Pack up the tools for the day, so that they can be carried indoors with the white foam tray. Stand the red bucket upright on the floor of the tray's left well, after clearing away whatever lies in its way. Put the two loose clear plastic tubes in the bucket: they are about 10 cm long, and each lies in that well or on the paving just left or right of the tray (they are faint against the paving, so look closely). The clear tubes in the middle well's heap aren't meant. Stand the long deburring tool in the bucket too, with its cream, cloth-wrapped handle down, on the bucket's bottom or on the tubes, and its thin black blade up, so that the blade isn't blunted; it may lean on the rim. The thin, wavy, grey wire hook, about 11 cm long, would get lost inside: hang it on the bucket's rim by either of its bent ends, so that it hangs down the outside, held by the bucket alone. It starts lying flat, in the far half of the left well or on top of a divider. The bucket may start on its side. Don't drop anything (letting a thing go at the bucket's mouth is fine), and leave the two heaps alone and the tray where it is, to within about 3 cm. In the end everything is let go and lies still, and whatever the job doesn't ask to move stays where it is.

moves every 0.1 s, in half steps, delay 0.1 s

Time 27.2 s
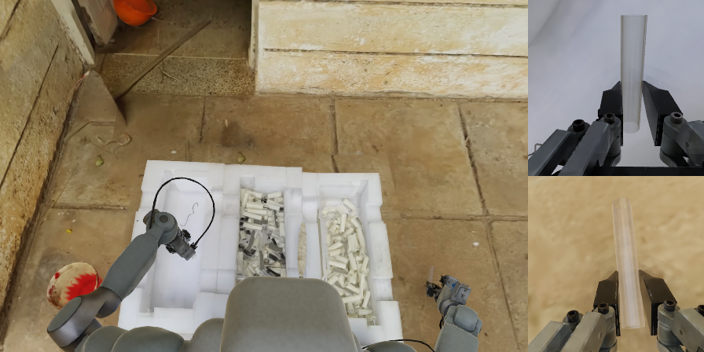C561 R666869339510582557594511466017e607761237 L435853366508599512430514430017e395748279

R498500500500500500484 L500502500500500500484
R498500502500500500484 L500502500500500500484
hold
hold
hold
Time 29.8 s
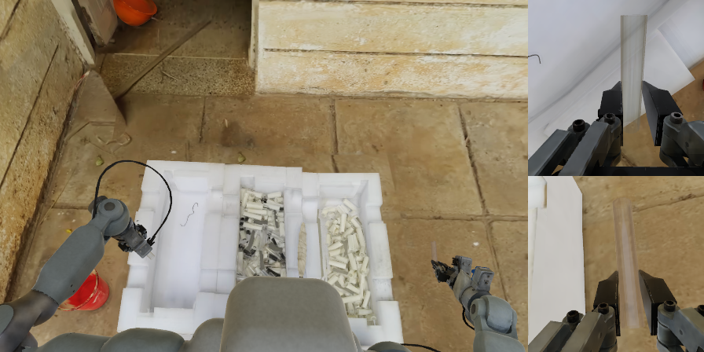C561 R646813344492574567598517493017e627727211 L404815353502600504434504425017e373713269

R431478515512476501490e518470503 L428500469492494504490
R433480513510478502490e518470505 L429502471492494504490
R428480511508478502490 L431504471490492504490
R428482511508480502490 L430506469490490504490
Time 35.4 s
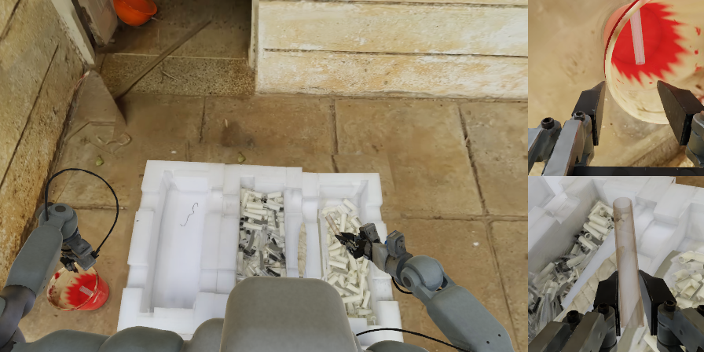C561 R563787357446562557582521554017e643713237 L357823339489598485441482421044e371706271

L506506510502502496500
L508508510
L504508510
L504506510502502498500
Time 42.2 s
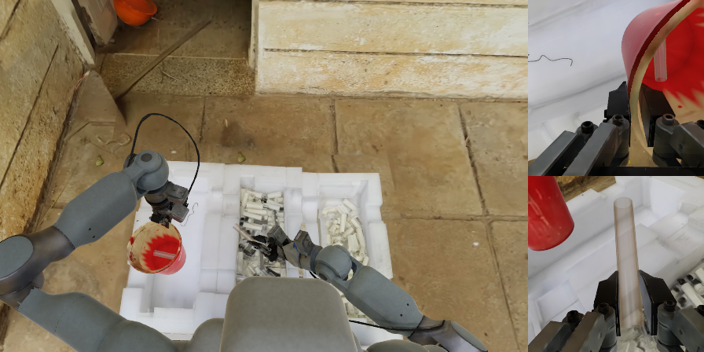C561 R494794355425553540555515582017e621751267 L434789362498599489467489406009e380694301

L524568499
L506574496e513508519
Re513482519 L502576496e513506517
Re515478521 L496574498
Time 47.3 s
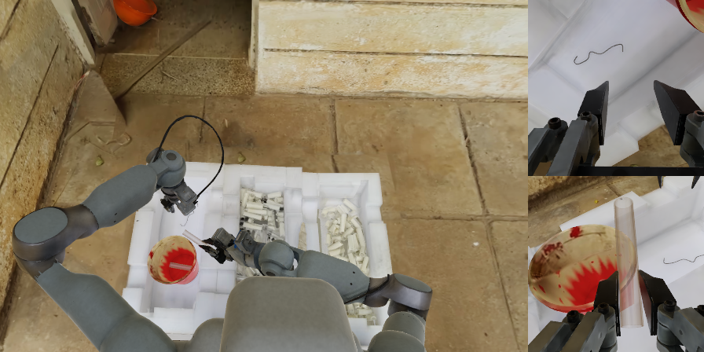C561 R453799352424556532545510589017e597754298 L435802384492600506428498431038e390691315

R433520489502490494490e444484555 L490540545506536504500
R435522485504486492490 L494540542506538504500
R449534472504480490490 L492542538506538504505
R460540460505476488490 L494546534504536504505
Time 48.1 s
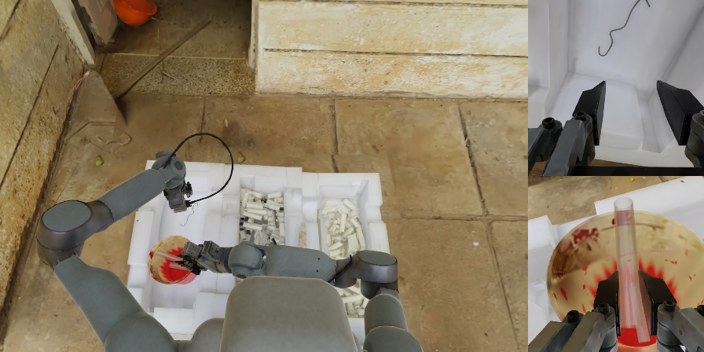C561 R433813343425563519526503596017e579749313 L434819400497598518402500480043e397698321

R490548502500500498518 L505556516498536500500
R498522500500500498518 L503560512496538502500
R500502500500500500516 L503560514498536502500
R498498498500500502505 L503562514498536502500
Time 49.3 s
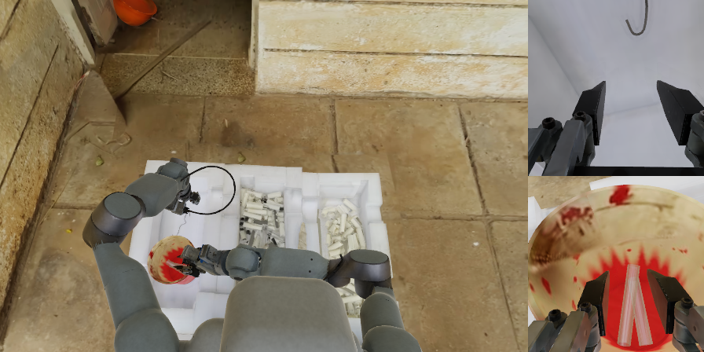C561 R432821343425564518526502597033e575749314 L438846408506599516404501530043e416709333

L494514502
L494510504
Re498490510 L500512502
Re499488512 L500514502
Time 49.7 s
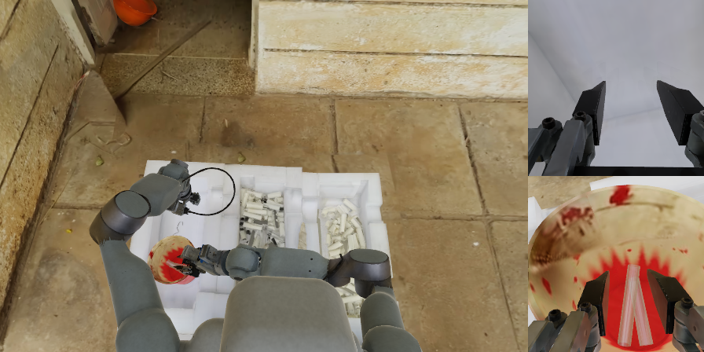C561 R432821343425563519526503597033e575749314 L438848408505599516405500530043e419710334

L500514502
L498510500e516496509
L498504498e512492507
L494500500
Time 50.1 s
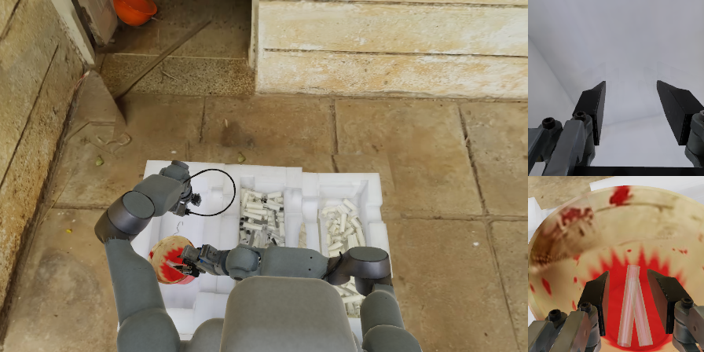C561 R432821344425563519526502597033e575748315 L438850408505599515405500530043e421711335

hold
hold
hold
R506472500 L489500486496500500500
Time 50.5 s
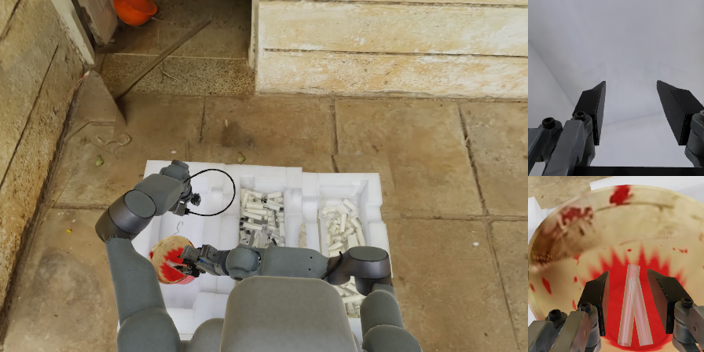C561 R432821344425564519526502597033e576747316 L438850409505599516405500530043e422710335

R512442497 L481500473492500502500
R508450502 L483500479494500502500
R514452501504496500500 L487500477492500502493
R530448503504492496500 L480500467488500503493e504484506
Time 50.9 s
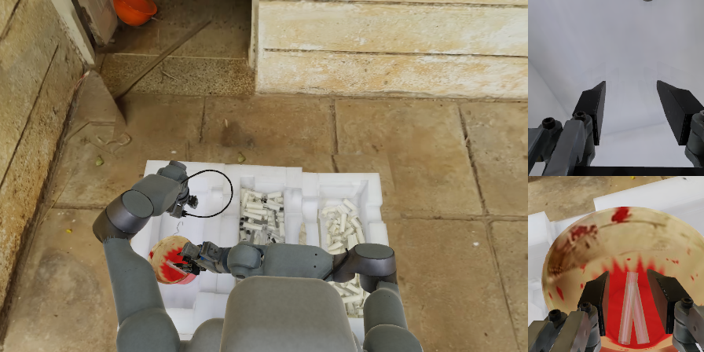C561 R434812343425564518525502597033e580744318 L435850404503599511405500530042e421709335

R534436508506490498500 L474500463488500503495e504482506
R543450514510482496506 L468498455486500507494
R557472515514476493506e546424536 L469498445482500505495
R569490527516474491508e546418534 L465500444482500505491
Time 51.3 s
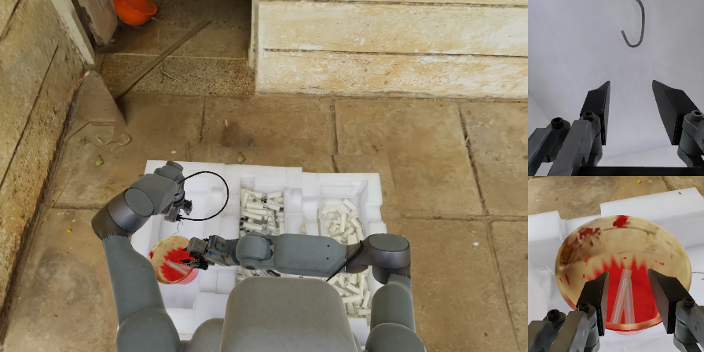C561 R441803344425565514515497599036e586736321 L430850397501600502404500530034e421707336

R571498525516472489505 L459500446482500507493
R571502527518474489507 L476500467490500502495e512486507
R571504529518474491505 L494498490e519484511
R571504525516472489506 L496498500
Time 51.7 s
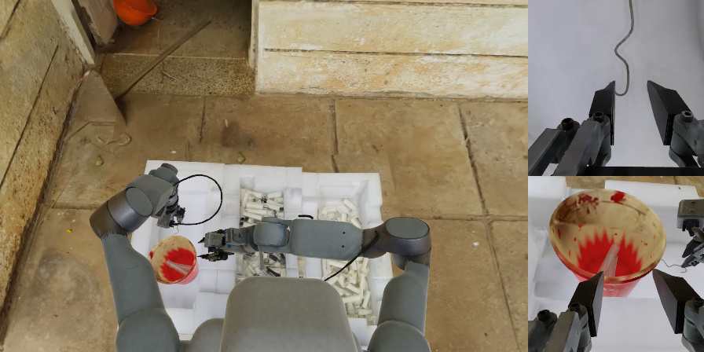C561 R456802349427568506492483598045e595720326 L424850389498600493404501529026e421705336

R573504527515472487500
R573500525517472487505
R575502519517472485500e530462497 Le520492509
R575498513515472485505e528466495 Le525490513
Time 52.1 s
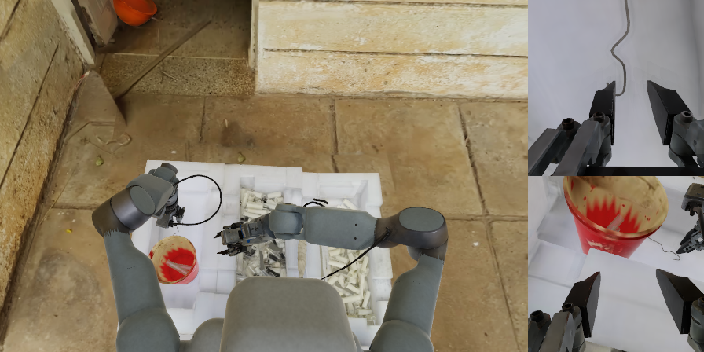C561 R468802352432573500473475593049e600711328 L424850388499600493404501529026e422704337

R572494509515472485500 L494498500
R572494507517472483500
R572494499515472481500
R572492495515472479500 Le525492511
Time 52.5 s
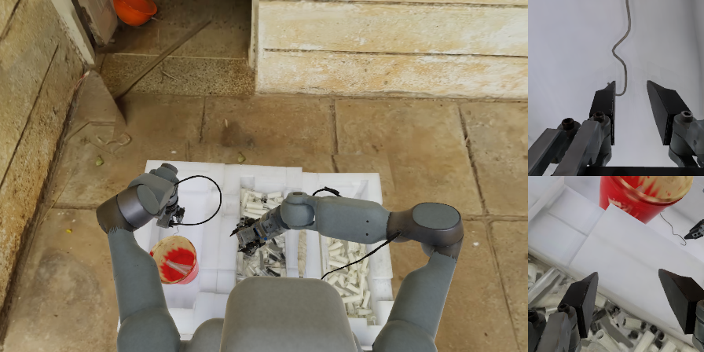C561 R483801353441581496451469582053e604703327 L424850388498600493404500530026e425703338

R572492495515470479500e520466493 L504500500e529492513
R570492489515470479500e522472491
R569490487515472479500
R567486483515472477500
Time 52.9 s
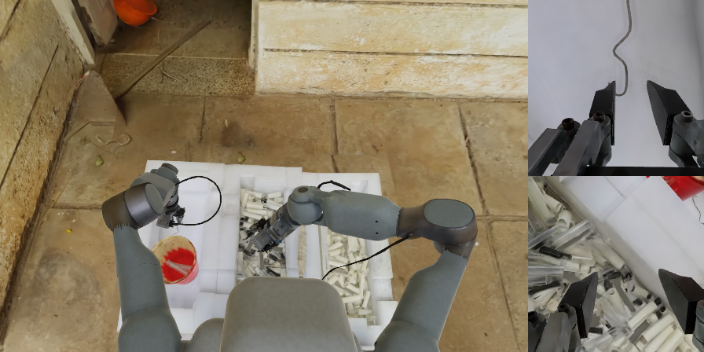C561 R497800352455589494431470566053e608695326 L424850388498600493404500530026e428702339

R569488481515472477500
R567488479515472477500 Le524494509
R569488477515472475500e517472487 Le526494509
R567488475515472475500e517476487 L496498500
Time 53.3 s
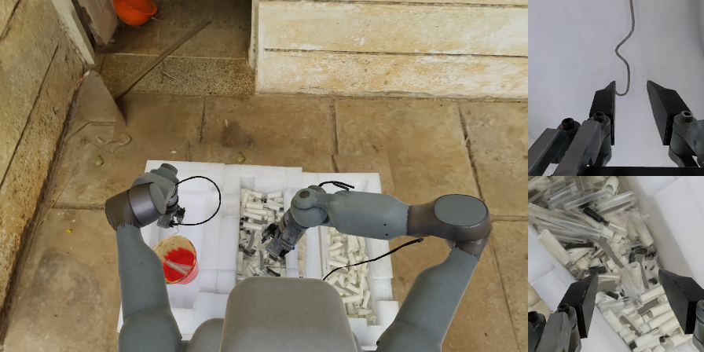C561 R512798348472596497415476547053e610686325 L425850388499600493404501529026e429702340

R563486473515474477500
R565486475515472477500
R567488475513472477500
R569494477513472475500
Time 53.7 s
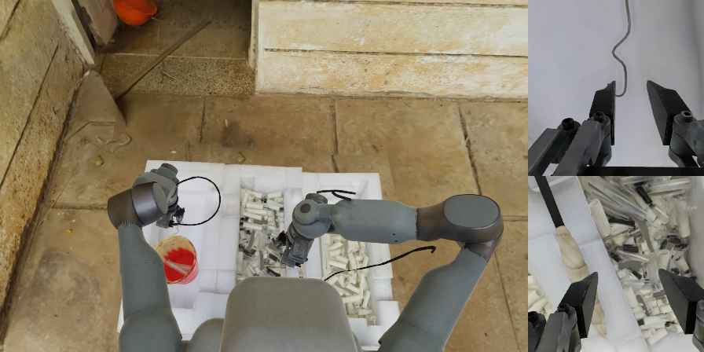C561 R526795343490599505404489524053e612680322 L424850388498600493404500529026e431701340

R567498477515474475500e512488489 Le520498505
R549520482511480483500e510510496 Le520498505
R527538487504490492500 L496500500
R520540493502494494500
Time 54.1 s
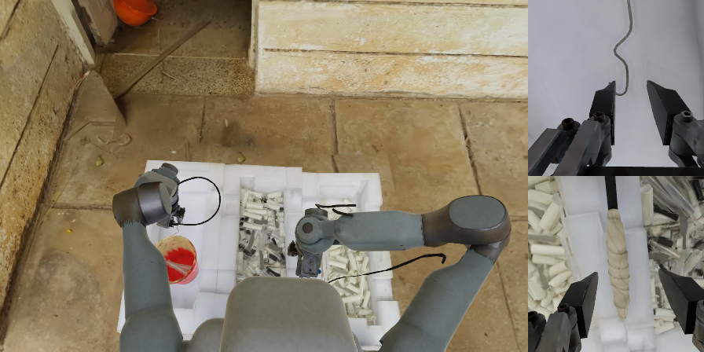C561 R537798340501599512400500510053e613678322 L424850388498600493404501530026e433701341

R510534502
R504528504
R502524506
R502518506
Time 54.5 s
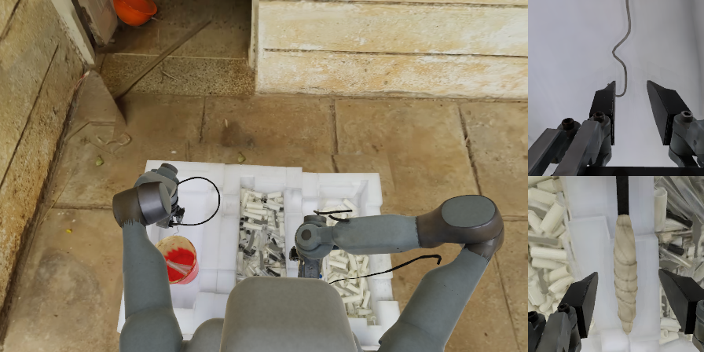C561 R538804341502599513400501508053e612681323 L424850388498600493404501529026e433701341

R502516504
R502514504e504518500 Le514500503
R502514504e504518498 Le514500503
R502512504
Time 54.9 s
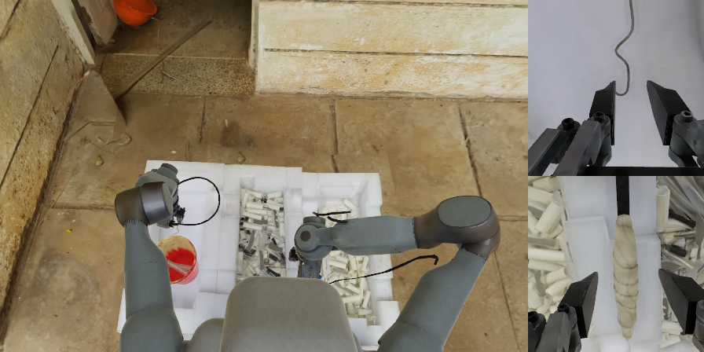C561 R538807341502599513400501508053e612684323 L425850388498600493404501530026e434701341

R502512504
R502508504
R502504502
hold
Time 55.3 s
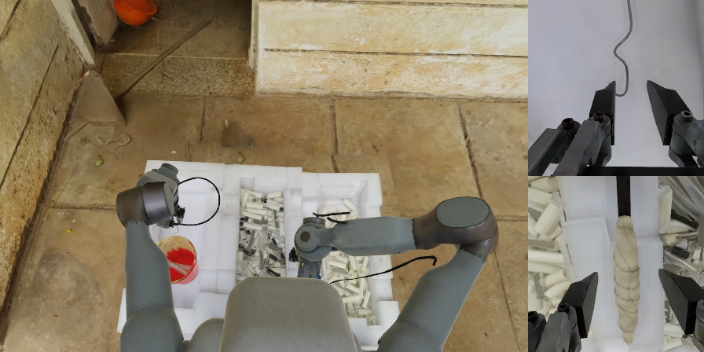C561 R538808341502599513400501508053e612685323 L424850388498600493404500530026e435701341

hold
hold
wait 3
L502504500500500500495
L502510500500500502495
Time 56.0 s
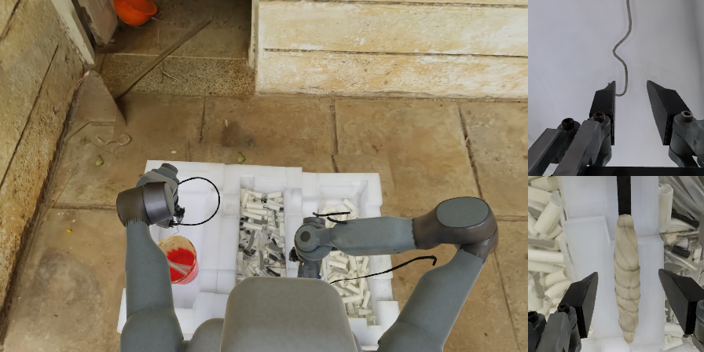C561 R538808341502599513400501509053e612685323 L424850388498600493404501529026e435701341

L502514498
L502510496
L502510498500500500495
L502512498500500500495
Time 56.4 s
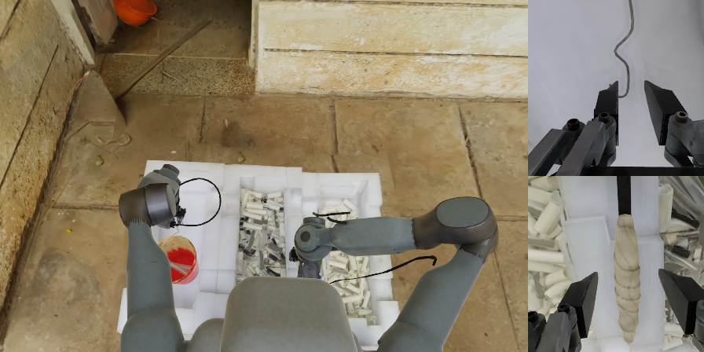C561 R538808341502599513400501509053e612685323 L425851389498600493404500530021e436703341

L504514496
L502510498
L502508498
L500508498
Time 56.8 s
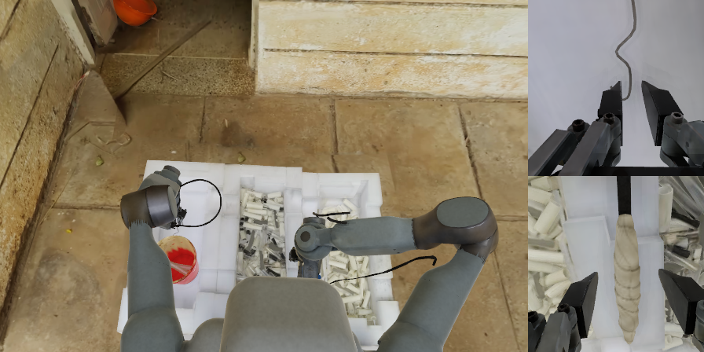C561 R538808341502599513400501509053e612685323 L425853389498600493404500530017e436705341

L502510498
L502510498
L502510496
L500500500
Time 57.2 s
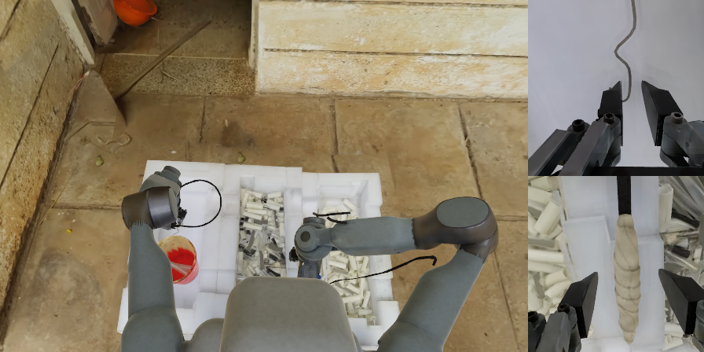C561 R538808341502599513400501509053e612685323 L425854389498600493404500529017e436706341

hold
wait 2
L500504500
L500506500
L500506498
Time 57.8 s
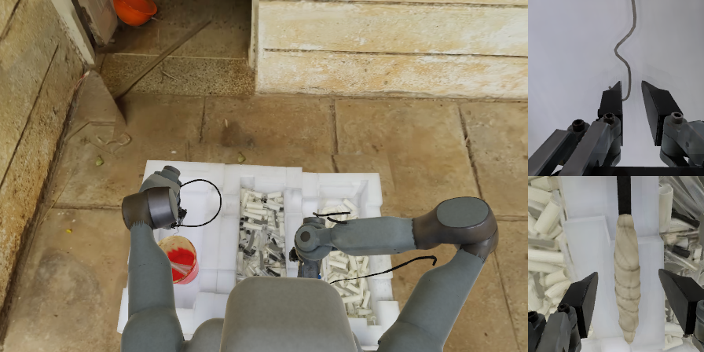C561 R538808341502599513400501509053e612685323 L425854389498600493404500529017e436706341

L500506496
L500506496
L500506496
L500506496
L502506496
L502506496
L500506496
R500520504 L500506496500500500484
R500542508 L502506496500500500484
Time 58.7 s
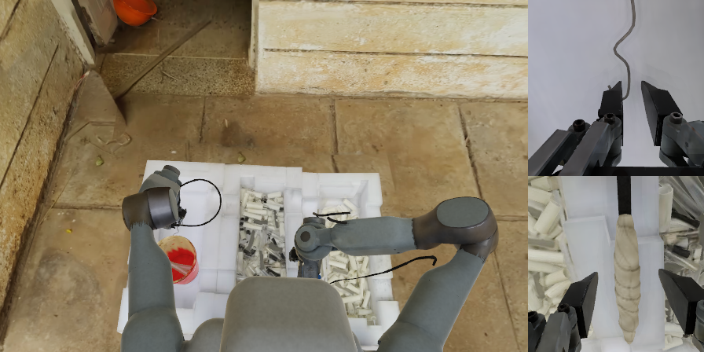C561 R538809342502599514400501509053e611686324 L425854389498600494404500529010e436707341

R502552506 L502504494500500500491
R502550506502500500500 L500502496
R502542506 L500502496
R502534502 L500502496
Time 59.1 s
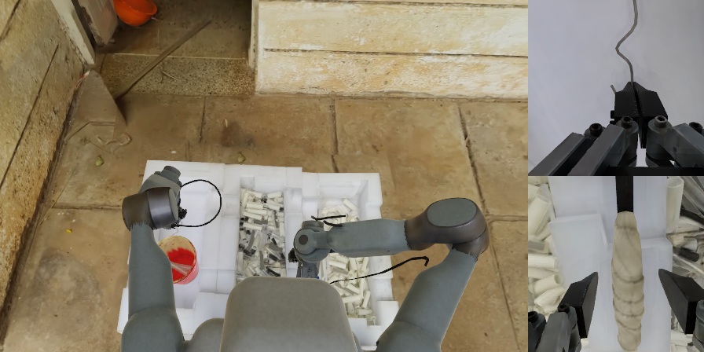C561 R538819343502599514400501509053e610691325 L425855389498600494404500530002e436707341

R500518502500500498460e498520500 L500502496
R500506500500500500460e502514498 L500502496
R498500498498500500460 L502502496
R498500500500500500475 L502502496
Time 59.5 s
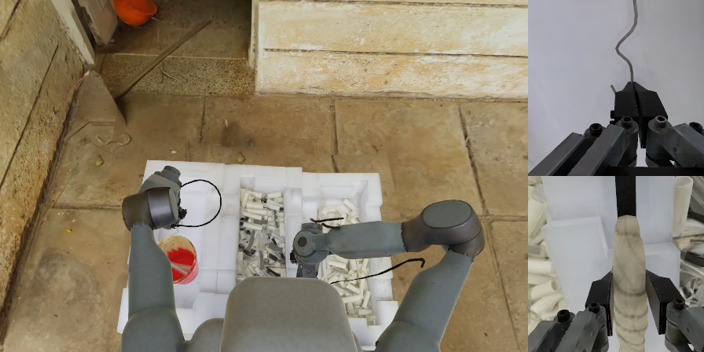C561 R538821344502599514400501509026e609694325 L425855389498600494404500529002e436707341

R498500500500500500476 L500502496
R498500498500500500476 L500502496
L500498496
L500494496
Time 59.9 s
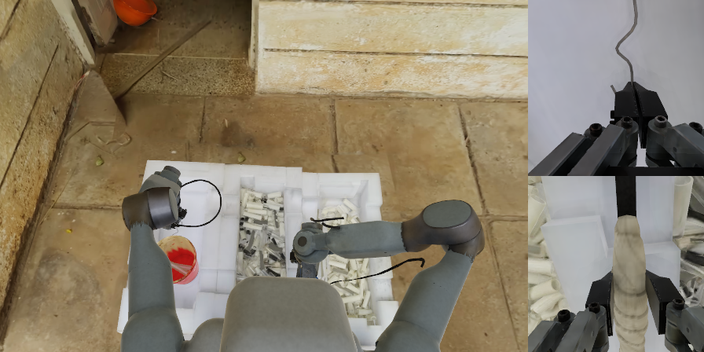C561 R538821344503599515400501509026e609694325 L425855389498600494404500529002e436706341

L500464496
L498436500
L496436508
L498438502
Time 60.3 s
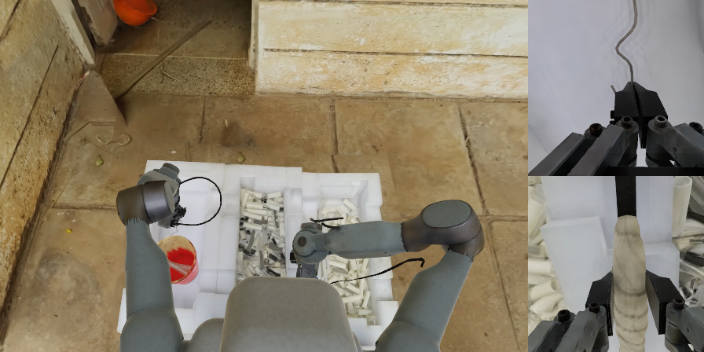C561 R538821344503599514400501509026e609694325 L426846389498600494404500529002e435697342

L496432496
L494430502
R500454502 L494420500
R498410502 L496406496
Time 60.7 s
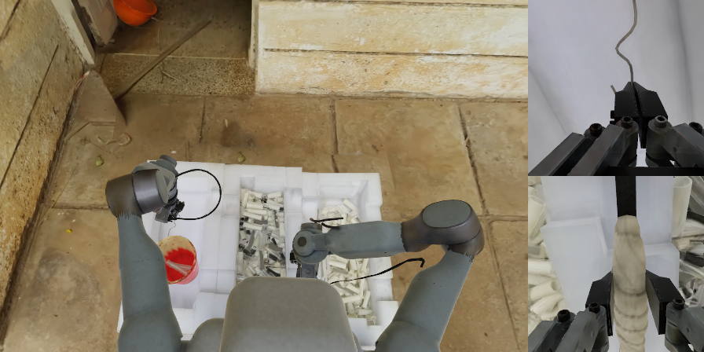C561 R538820343503599514400502509026e609693325 L426835388498600493404500529002e433685342

R494428510 L496418500
R496474506e514496491 L496446500e487454489
Re508510494 L494468496
L496472500
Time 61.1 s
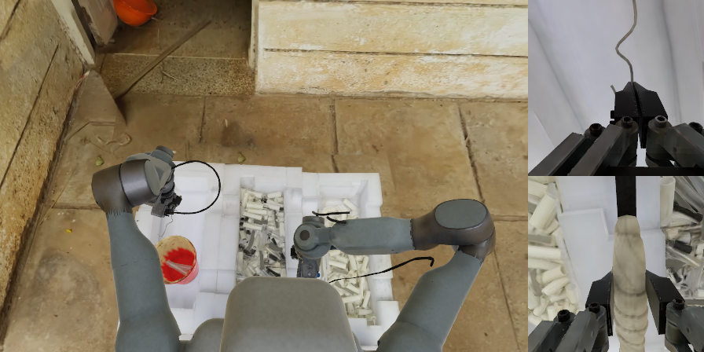C561 R538810344503599514400501509026e612688323 L425821387498600493404500529002e432673340

L498476504
L496480502
L494482502
L492484502
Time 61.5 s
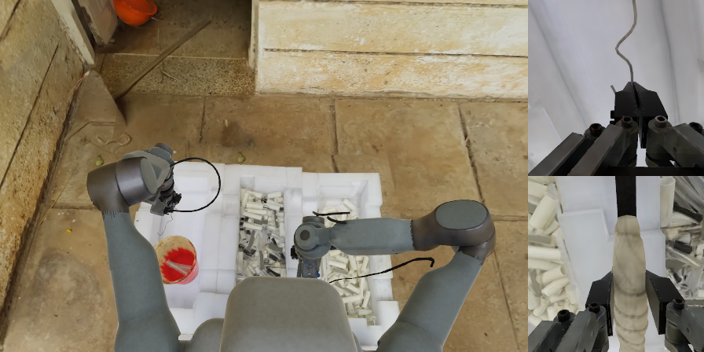C561 R538810344503599514400501509026e612689323 L426818387498600493404500529002e431670339

L492484502
L494484500
L494486502
L494492502
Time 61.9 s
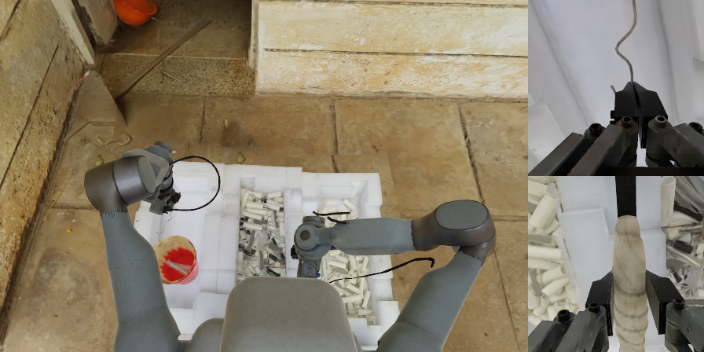C561 R538810344503599514400501509026e613689323 L426815387498600493404500529002e431668338

L494496502
L494496502
L494496502
L494496502
L496496502
L498498500
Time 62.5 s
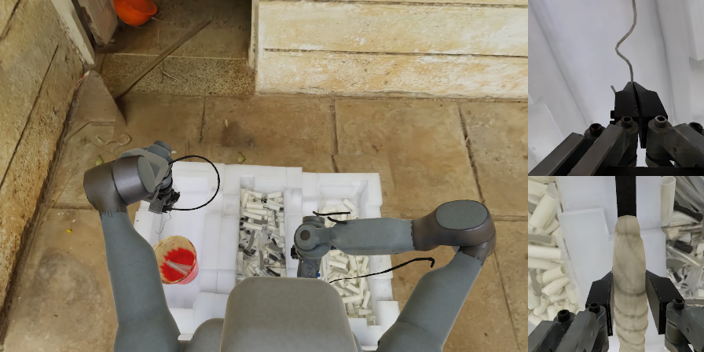C561 R538810344503599514400501509026e612689323 L425815388498600493404500529002e430667338

hold
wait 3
R480496503496504504490 L496494508502508494499
R462494506492508510490 L493488516505514488499
R443492513491514516490 L485482529509520482499
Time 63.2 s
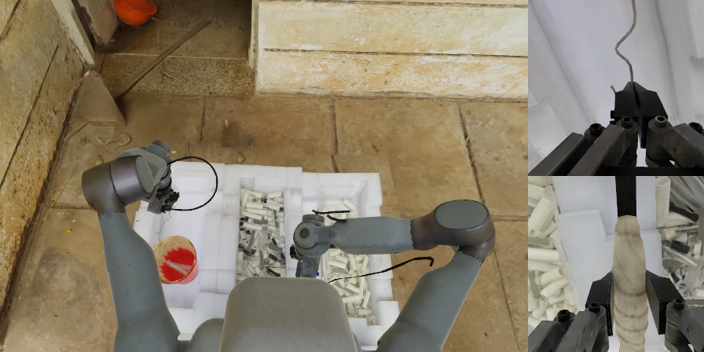C561 R536809344501599512401499511026e612689323 L425814388501600494406503533002e429667338

R435494513489518517490 L484478535511526477499
R429492515489518519490 L482476537511526475499
R427492515489518519490e488538505 L482476537511524475499
R431492515489518519490e490542504 L480478535511526477499
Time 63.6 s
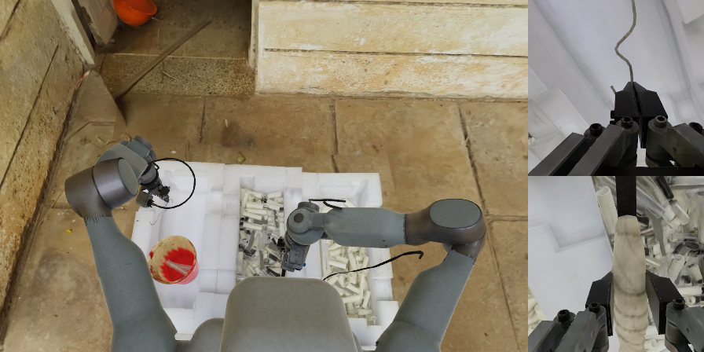C561 R521807347488599505404487524026e609693325 L423809394519598500417517553002e421669335

R429492513489518519490 L480478533511526477499
R429490515489518519490 L481478531513526477499e457536486
R427488513489518519490 L483480527515528479499e459538486
R428486511489520519490 L493480522515528479499
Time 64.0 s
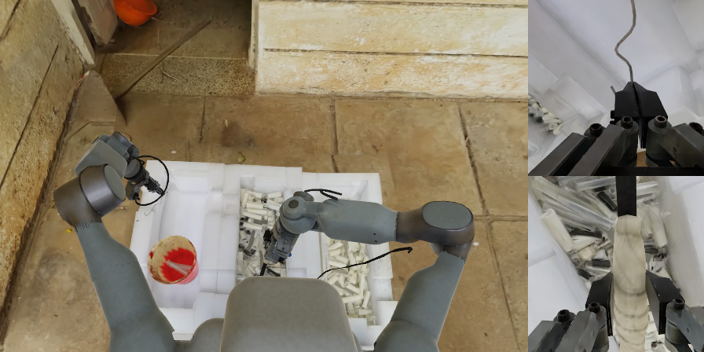C561 R508805349477597499409479536026e607699326 L420806398533594501431523568002e415674333

R430486509489518519490e486542501 L497482516515528481499
R430484507489518519490e486546499 L496486504517528485499
R430480503487518519490 L500488496519528487499
R430476501487518519490 L509490486519530487499
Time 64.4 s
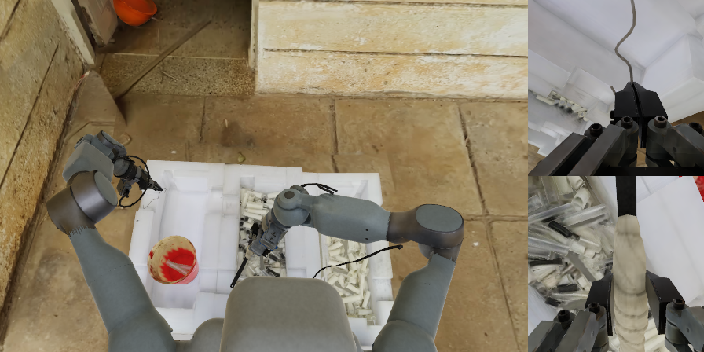C561 R492801350462593495419470550026e603706327 L419802400547588504453521586002e409678331

R432474503489518517490 L515492477522530489499
R434472499489516517490 L518494467522528491499
R432468495489514517490e484536497 L524494461522528493499
R436466493491516516490e486538495 L528496453524528495499
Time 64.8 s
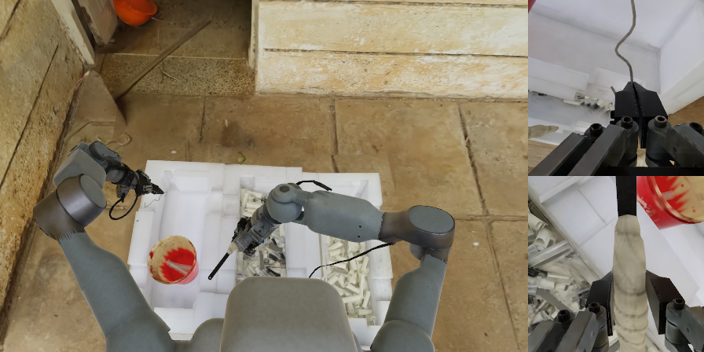C561 R481796351452588493428466561026e600710327 L421801396552585507471510595002e405676327

R435462489489516517490 L532498448524528495499e462468462
R437458483491514516490 L528500449520522495499e456478458
R437454483491512516490 L530496463518518493499
R439454479491512516490 L530494467518518495499
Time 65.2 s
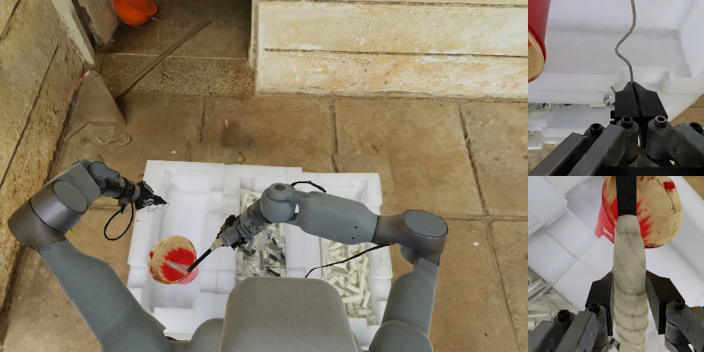C561 R468788350442581494440463570026e598716327 L425801386556582511489494599002e398671321

R459470486494508510490 L519498477510510498499e468498467
R461468482492508510490 L515500473508510500499e458504458
R451460480491510512490e484530495 L523496477516514497499
R441450477491512514490e478536495 L529494471518516495499
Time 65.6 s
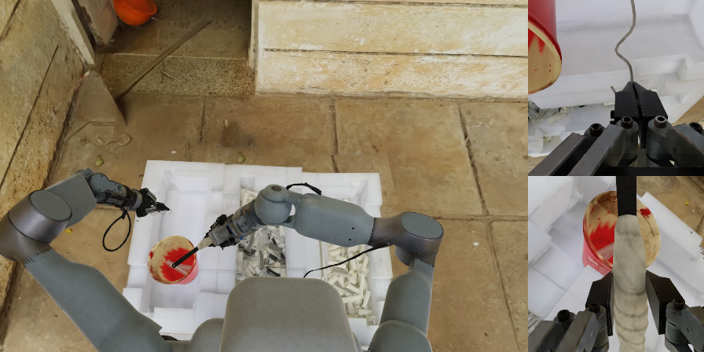C561 R458779347434575494450462577026e595720326 L429801381558581514501483598002e392670314

R457466480494508510490 L519498475510510498499e466508464
R459464482494508510490 L515506473508510498499e460520456
R455462482493510512490 L519506477512510495499
R453460478493508512490 L519508473512510497499
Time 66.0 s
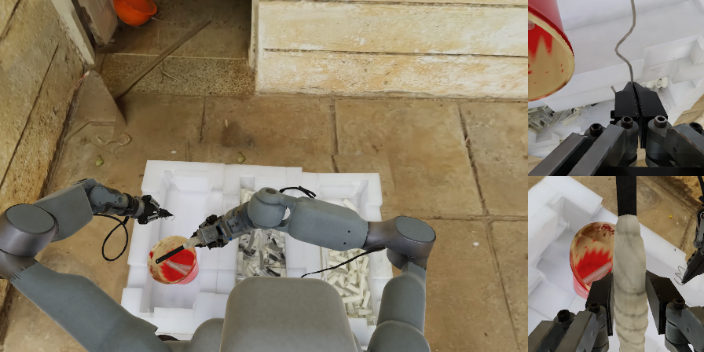C561 R451773345429570496457462582026e592724326 L431802376559579515508476597002e386671308

R463468482492506510490 L515508475508508498499
R473476487494504506490 L511504485506506498499e475522469
R486490493 L505512488e475530469
R494498494 L506516492
